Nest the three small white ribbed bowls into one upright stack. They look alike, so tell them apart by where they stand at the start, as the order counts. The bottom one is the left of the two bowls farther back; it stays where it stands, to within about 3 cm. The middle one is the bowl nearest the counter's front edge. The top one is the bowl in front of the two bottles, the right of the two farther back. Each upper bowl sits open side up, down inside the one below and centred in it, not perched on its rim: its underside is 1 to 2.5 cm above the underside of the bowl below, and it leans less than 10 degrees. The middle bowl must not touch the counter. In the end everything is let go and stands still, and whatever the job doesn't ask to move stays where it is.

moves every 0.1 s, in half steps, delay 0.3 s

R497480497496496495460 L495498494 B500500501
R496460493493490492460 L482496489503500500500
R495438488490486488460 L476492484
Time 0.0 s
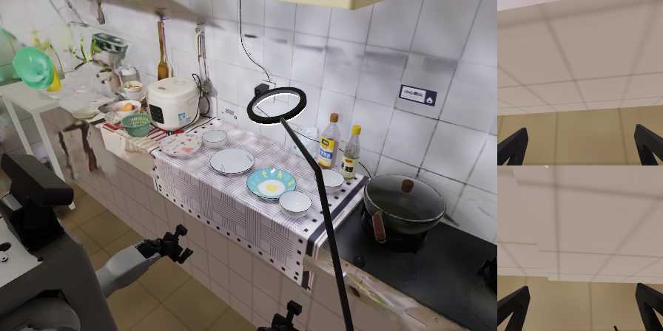C535 R543779406557561554576485436089e437748297 L430780500544562565574517435089e338748380 E500531

R498428483486486483480 L469496476503498497500
R498436483487486485500 L470498481
R495438485488484486500 L470496481504498499500
R496434483485484486500 L472494480
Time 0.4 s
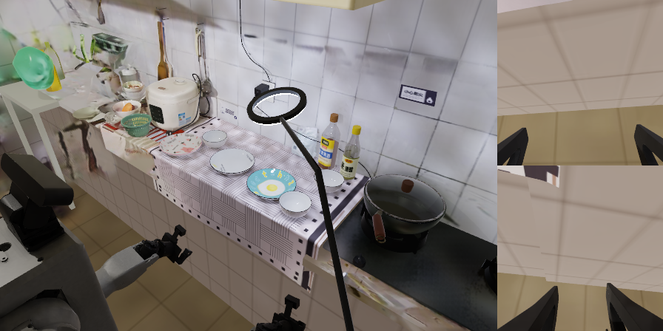C535 R542770406557560556579479442037e441747293 L429778497545561566574517434089e336748378 E500531

R497426481486484483500 L472490480504500499500
R500450487490490488500 L475496487
R500452487490490488500 L475496487504500499500
R492444488488488486500e542480469 L474492485
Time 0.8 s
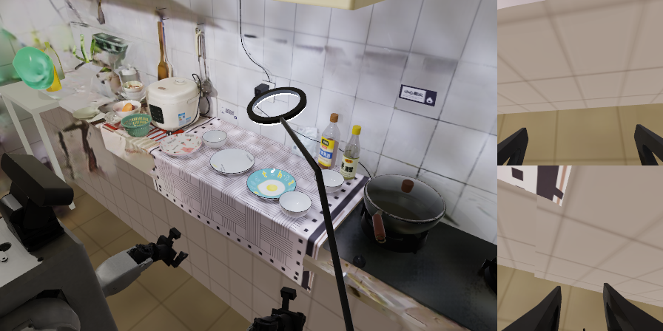C535 R541757404556560557582467454035e450744284 L426777493546559567574517435089e332747373 E500531

R491424487487484485500e557472462 L470490481503498497500
R505444488492492488500 L475498487
R502446490491490487500 L475496487503498500500
R494440490488486486500 L476492481504500499500
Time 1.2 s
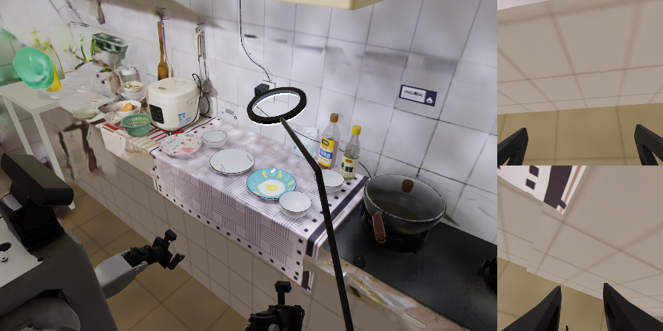C535 R539747402556560558583457464035e458740278 L423775490547557568574517435089e328747369 E500531

R488428489488484486500 L473488478506500498500
R495450494495492491500 L476498484
R495452494492492491500e508498506 L474500485
R495440488488488486500e521492500 L474492485504498499500
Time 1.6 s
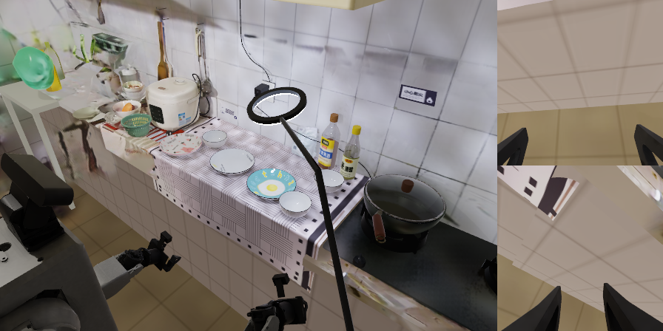C535 R539734400556559558581447476035e463738276 L420774486547555569574517435089e325746365 E500531

R497420487488486484500 L470486481
R499444493494490490500 L477494486
R504444489492490488500 L477500483502500499500
R496438490490488485500e536482496 L474494483
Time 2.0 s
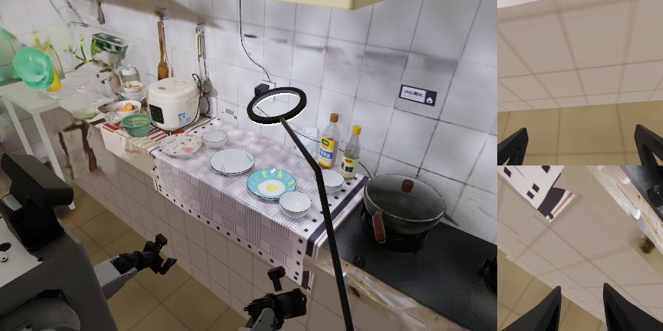C535 R537724398555559559579441486035e466738277 L416772483548554570575517436089e322744361 E500531

R492424488486484483500e546476495 L472488480505500496500
R502442493494492487500 L477496486
R499444493492490488500 L477498483
R498438489490486485500e536478498 L474494483503498500500
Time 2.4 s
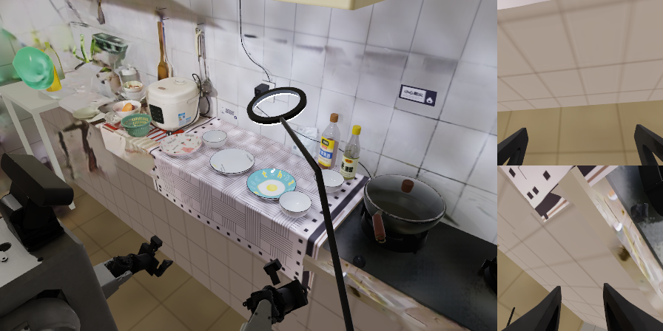C535 R537713396554560559575434498035e475732274 L413771479548552570575517436089e318743357 E500531

R495424485487482482500e542476503 L473488478504498499500
R502438493497492487500 L478496484
R492456497493492492500 L478498487502500499500
R495458494492490491500e516496518 L480494489
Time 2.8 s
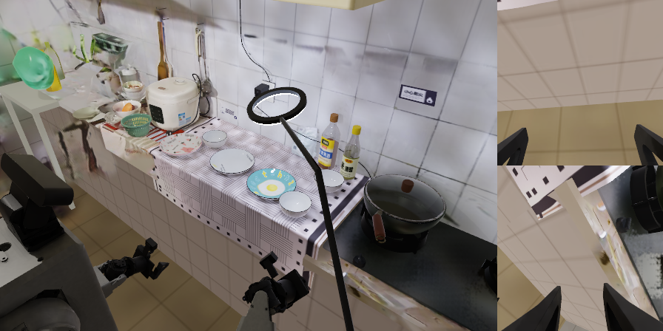C535 R536701395554559560569428509035e483728274 L410770476549550571575517436089e315741353 E500531

R498454491492490488500e508502525 L480490489
R500452497496494490500 L482494489503500500500
R490476501496492495500 L485498492
R499476496498496494500e495510525 L485498495
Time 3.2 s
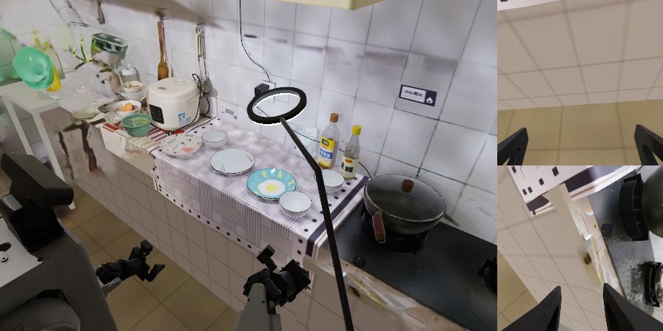C535 R536691393554559561563424518035e488725275 L407769473549549572575517436089e312739349 E500531

R500476494498498494500e488518532 L486496496503498500500
R493484501499496498500 L487496498
R491486502 L489496496
R497484497497498497500 L489496496
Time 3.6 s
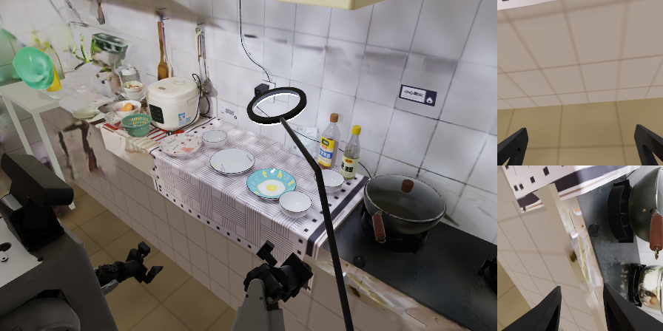C535 R536685392554558561558422522035e489725278 L406768471550549572575517436089e310738347 E500531

R497484497497496497500e503502513 L487496498502500499500
R500484497e497506515 L489498499
R499492498 L490498501
L494498500
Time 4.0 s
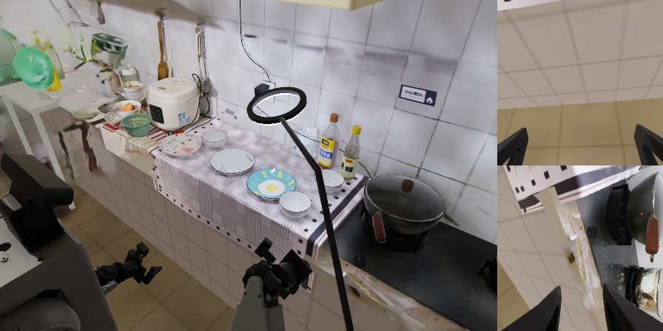C535 R535682393553558562557422525035e489726282 L405768470550548572575517437089e310738346 E500531

L494498502
L494498502
L496498501
L496500501
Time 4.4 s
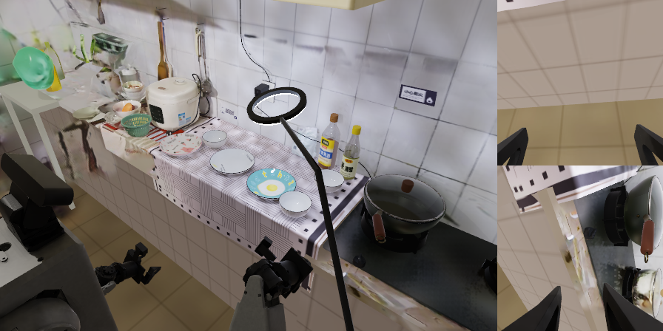C535 R535681392553558562556421526035e489726283 L404768470550548572576517437089e309737345 E500531

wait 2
B503504500
B507507500
B510511500
B513514500
B514515500
B514515500
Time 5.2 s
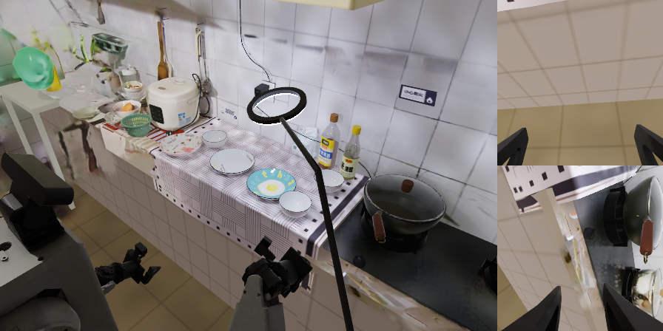C535 R535680393553558562556421525035e489726284 L404768470550548572576517437089e309737346 E500531

B514515500
B514515500
B514515500
B514515500
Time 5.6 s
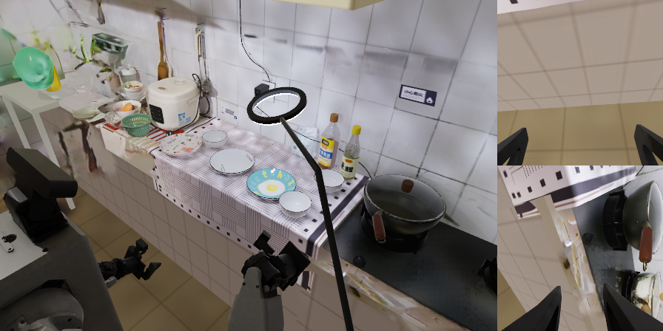C535 R534680398553558562556421525035e489726289 L403768475550548572576517437089e308737351 E500531

B514515500
B514515500
B514515500
B514515500
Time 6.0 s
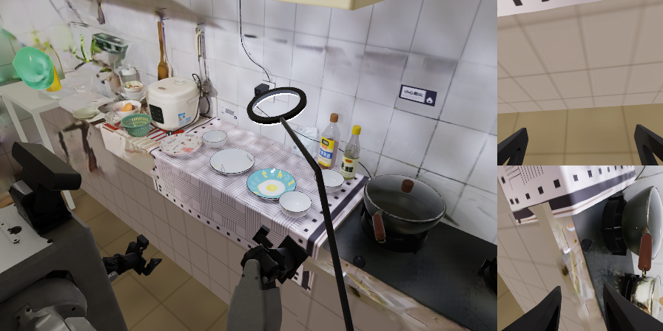C535 R534680403553558562556421525035e488726294 L403768480550548572576517437089e308737356 E500531

B514515500
B514515500
B514515500
B514514500
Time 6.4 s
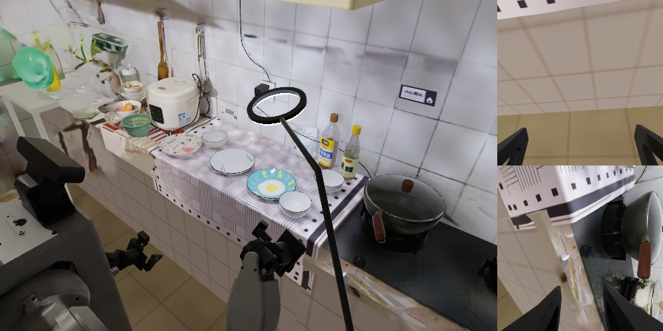C535 R533680408553558562556421525035e488726299 L402768485550548572576517437089e308737361 E500531

B514514500
B514514500
B514515500
B514515500
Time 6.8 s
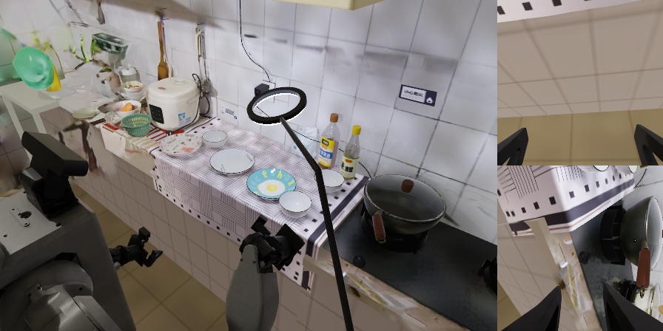C535 R533680413553558562556421525035e487726304 L402768490550548572576517437089e307737366 E500531

B514515500
B514515500
B514515500
B514515500
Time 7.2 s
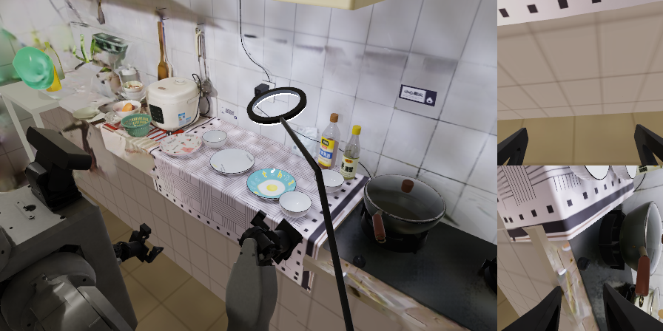C535 R532680418553558562556421525035e487726309 L402768495550548572576517437089e307737370 E500531

B514515500
B514515500
B514515500
B514515500
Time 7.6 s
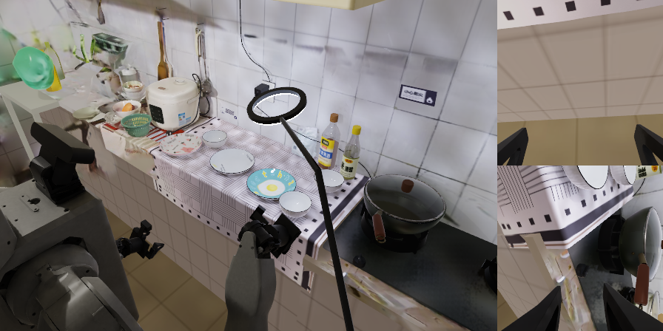C535 R532680423553558562556421525035e487726314 L401768500550548572576517437089e306737375 E500531

B514515500
B514515500
B514515500
B514515500
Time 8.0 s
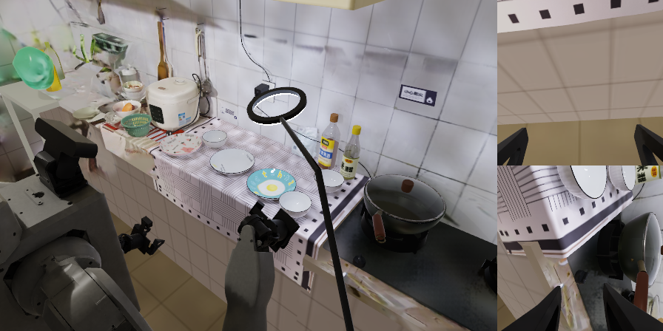C535 R532680428553558562556421525035e486726319 L401768505550548572576517437089e306737380 E500531

B514515500
B514515500
B514515500
B514515500
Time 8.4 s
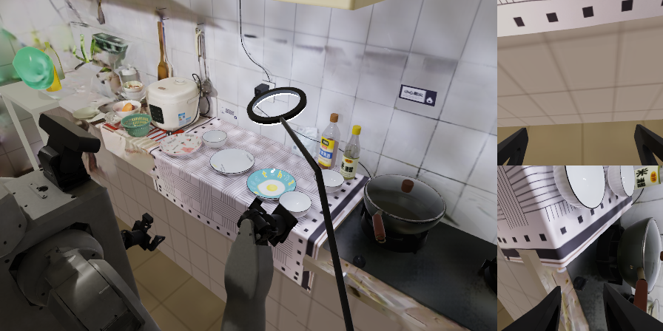C535 R531680433553558562556421525035e486726324 L400768510550548572576517437089e306737385 E500531

B514515500
B514515500
B514515500
B514515500
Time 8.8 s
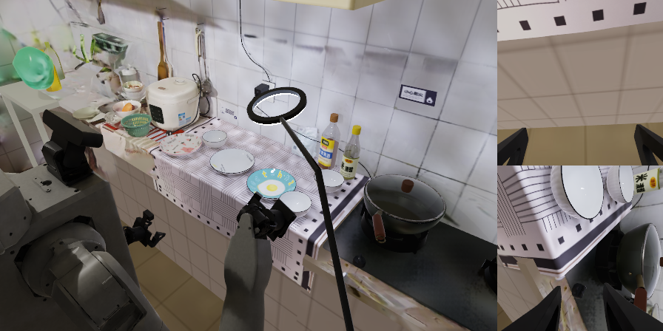C535 R531680438553558562556421525035e485726329 L400768515550548572576517437089e305737390 E500531

B514515500
B514515500
B514514500
B514514500
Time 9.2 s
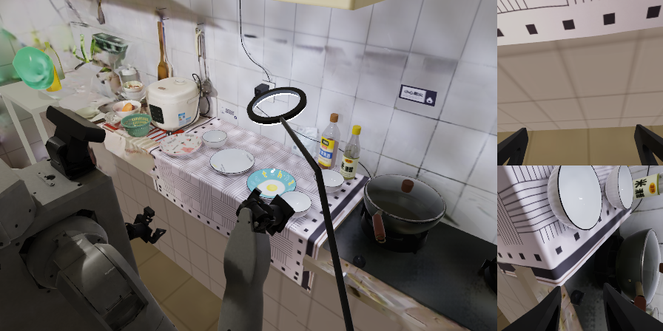C535 R530680443553558562556421525035e485726334 L399768520550548572576517437089e305737395 E500531

B514515500
B514515500
B514515500
B514515500
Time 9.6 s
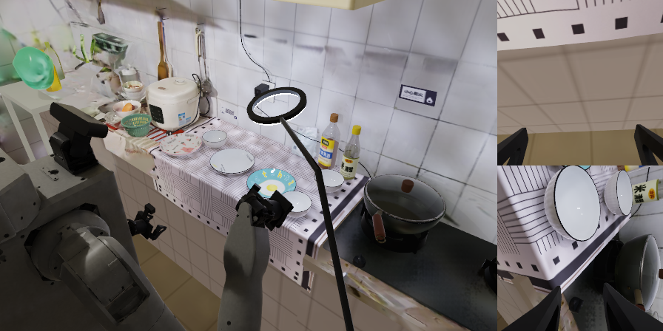C535 R530680448553558562556421525035e485726339 L399768525550548572576517437089e304737400 E500531

B514515500
B514515500
B514515500
B514515500
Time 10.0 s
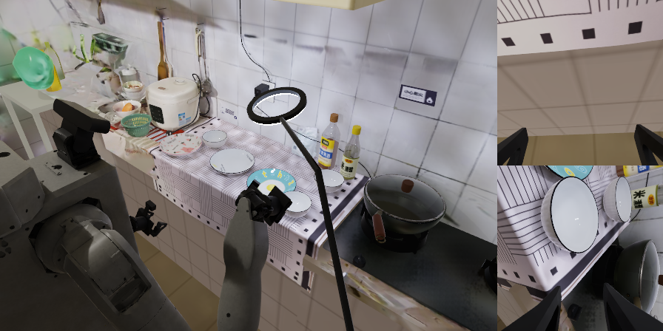C535 R529680453553558562556421525035e484726344 L399768530550548572576517437089e304737405 E500531

B514515500
B514515500
B514515500
B514515500
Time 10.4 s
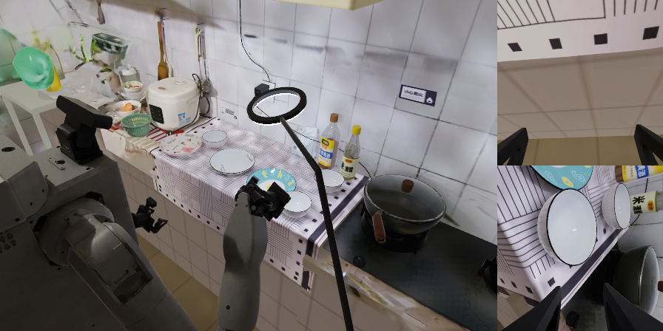C535 R529680458553558562556421525035e484726349 L398768535550548572576517437089e303737410 E500531

B514515500
B514515500
B514515500
B514515500
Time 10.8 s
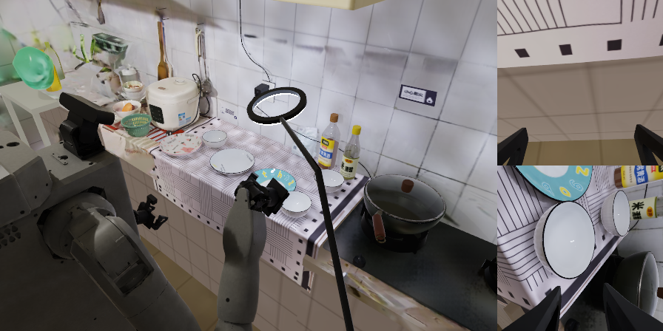C535 R529680463553558562556421525035e483726354 L398768540550548572576517437089e303737415 E500531

B514515500
B514515500
B514514500
B514514500
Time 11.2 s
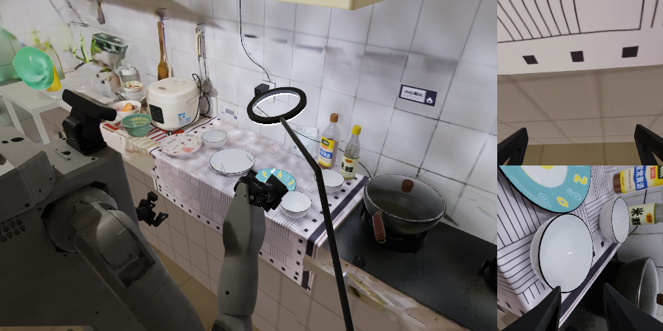C535 R528680468553558562556421525035e483726358 L397768545550548572576517437089e303737420 E500531

B514514500
B514515500
B511512500
B508508500
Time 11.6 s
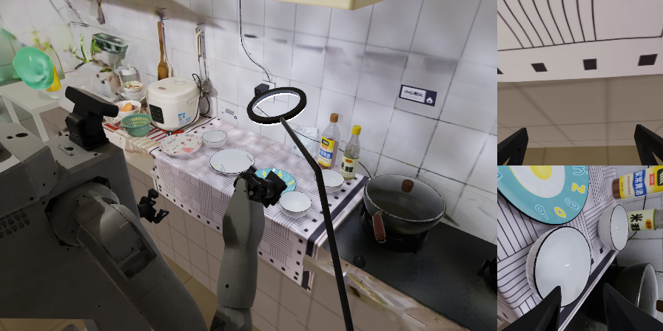C535 R528680472553558562556421525035e482726363 L397768550550548572576517437089e302737425 E500531

B504505500
hold
hold
hold
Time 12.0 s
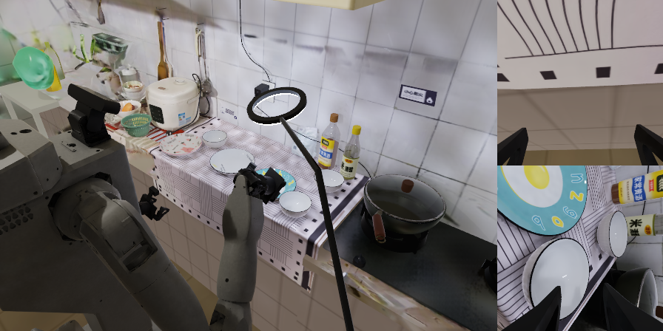C535 R528680476553558562556421525035e482726367 L397768554550548572576517437089e302737429 E500531

hold
R503502497493496501500
R503504495487492503500
R508504491480488507500
R512502487475486508500
R515502484471482509500e576422463
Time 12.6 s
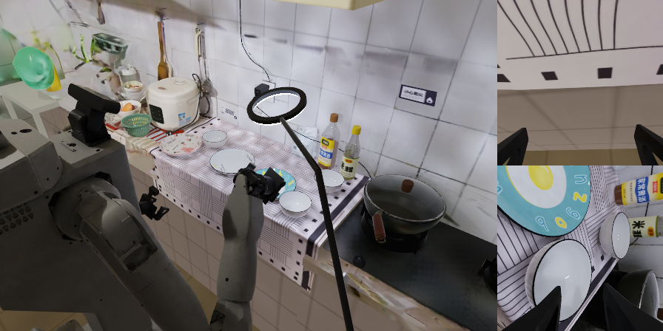C535 R527681476551560562556423529035e483725367 L397768554550548572576517437089e302737429 E500531

R517502483469480511500e581406453
R519506476464478513500e583394452
R523502472462478511500e579394463
R525500473462480511500e570398474
